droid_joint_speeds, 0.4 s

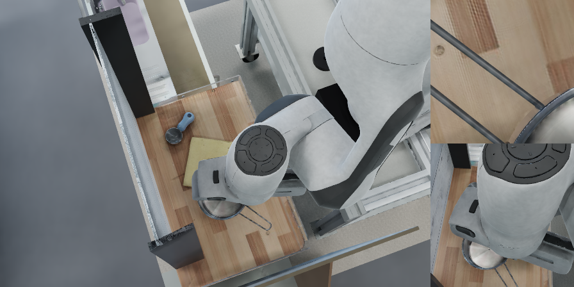R joints 17 5 -1 -162 -1 167 -11, 354 101 90, 1 0 -100, 96 -29 1, 5. Camera 467 253 980, -10 -28 -95, -94 33 0

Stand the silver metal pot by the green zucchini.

[0.02, 0.38, 0.02, 0.11, -0.13, 0.28, -0.05, 1.00]
